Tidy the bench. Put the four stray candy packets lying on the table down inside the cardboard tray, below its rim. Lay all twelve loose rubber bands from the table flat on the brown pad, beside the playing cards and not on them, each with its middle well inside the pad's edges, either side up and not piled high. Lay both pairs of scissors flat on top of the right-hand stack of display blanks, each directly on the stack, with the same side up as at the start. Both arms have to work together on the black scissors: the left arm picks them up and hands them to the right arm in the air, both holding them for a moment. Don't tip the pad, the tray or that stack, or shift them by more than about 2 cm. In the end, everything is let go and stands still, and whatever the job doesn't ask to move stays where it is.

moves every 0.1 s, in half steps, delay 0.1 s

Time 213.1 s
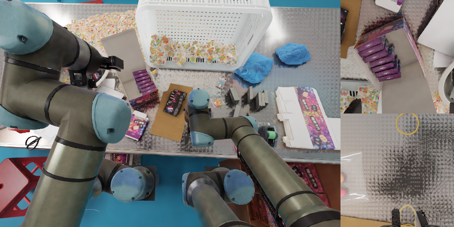C569 R517702317500600500491500400018 L443612339500589546400500500088

R430526535
R460548521
R491556504
R496546501
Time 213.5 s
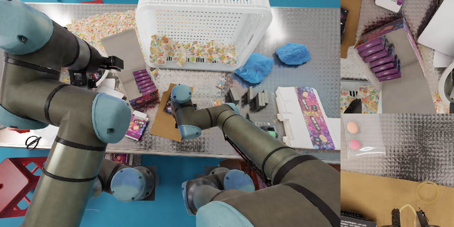C569 R507710322500600500491500400018 L443612339500589546400500500088

R501526498500500500519
R501512498500500500518
R502500499500500500518
R500500500500500500505
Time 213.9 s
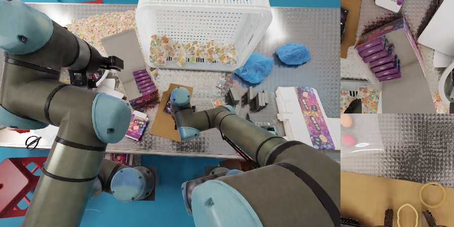C569 R507712322500600500491500400037 L443612339500589546400500500088

hold
hold
hold
hold
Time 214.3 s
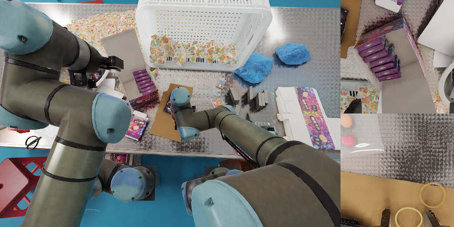C569 R507712322500600500491500400037 L443612339500589546400500500088

hold
R502480499
R502460501
R534444504
R566446506
R617466507
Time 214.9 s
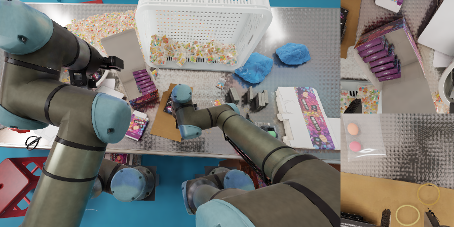C569 R513704322500600500491500400037 L443612339500589546400500500088

R643486508
R664500509
R662498510
R659500508
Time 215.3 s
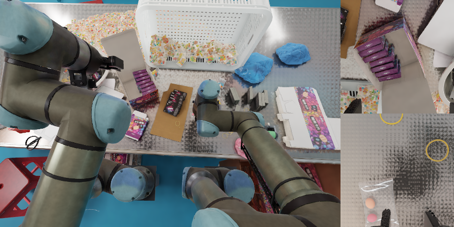C569 R540702324500600500491500400037 L443612339500589546400500500088

R653500508
R615500505
R579500502
R533500502
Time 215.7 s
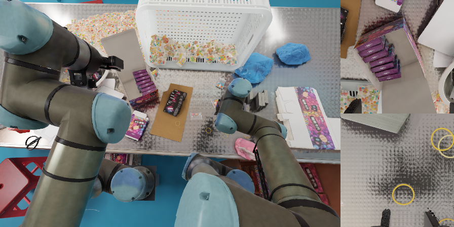C569 R563702325500600500491500400037 L443612339500589546400500500088

R515500500
hold
hold
R501512502
R501526502
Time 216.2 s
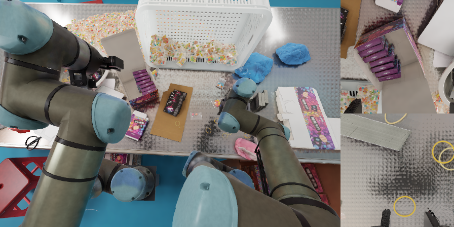C569 R564703326500600500491500400037 L443612339500589546400500500088

R498546501
R498554499
R498548499
R499538498
